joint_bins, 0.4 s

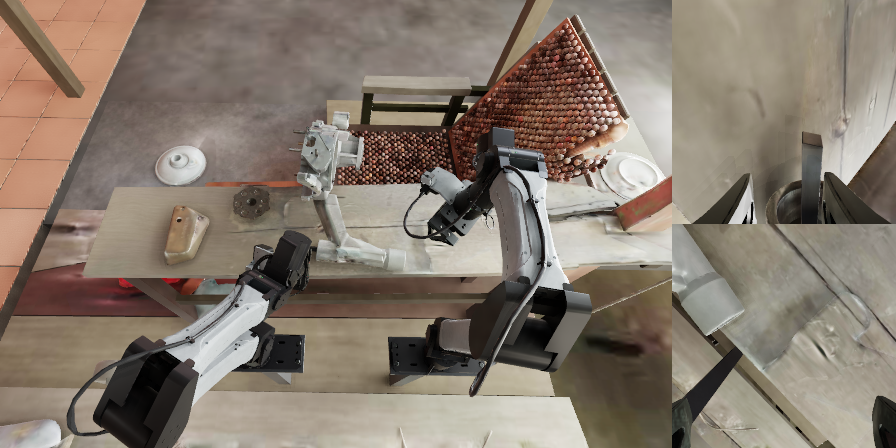R joints -9 78 72 -77 -13 -58, 249 -201 182, 16 20 -97, 77 -64 -1, 88. L joints -29 51 12 -11 -9 -106, 222 111 41, 64 -16 -75, 75 -10 66, 35. Camera -123 33 845, 48 0 -88, 2 -100 1

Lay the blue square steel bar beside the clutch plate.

128 128 128 128 128 128 229 129 150 127 148 129 128 89
